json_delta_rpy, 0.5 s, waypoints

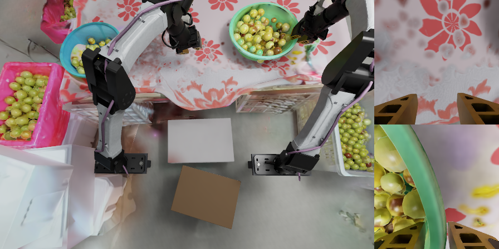R 489 -389 457, 17 26 -95, -33 -89 -31, 20. L 431 23 490, 13 -32 -94, 5 -94 33, 36. Camera -4 0 1077, 23 6 -97, 1 -100 -6

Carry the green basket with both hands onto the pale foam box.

{"right": {"position": {"x": 5.5, "y": 2.1, "z": 0.9}, "rotation": {"roll": -0.8, "pitch": -1.0, "yaw": 0.5}, "grip": 0.13}, "left": {"position": {"x": -0.1, "y": 0.0, "z": -0.1}, "grip": 0.38}}
